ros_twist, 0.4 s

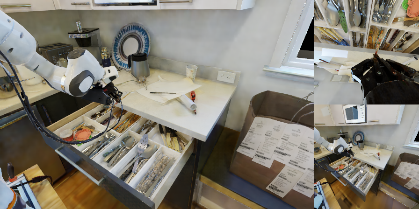R 574 123 84, 50 12 -86, -25 97 -1, 5. Camera 137 -554 536, 63 57 -53, 66 -75 -2

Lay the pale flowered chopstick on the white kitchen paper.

twist: {linear: {x: 0.260, y: 0.037, z: -0.016}, angular: {x: 0.21, y: 0.02, z: -0.40}}
gripper: {position: 0.000}
